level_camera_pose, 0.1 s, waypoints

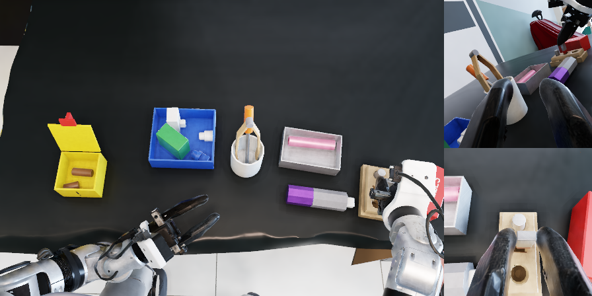R 294 670 209, 15 65 74, 98 0 -19, 15. L -26 649 156, 86 -20 47, 51 41 -76, 21. Camera 740, 0 92 38, 100 0 0
R573668302515565574598500481015 L494662289586480547551541424021

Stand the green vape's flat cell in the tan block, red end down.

R572672302514567573598501481000 L493662289586480547551541424022
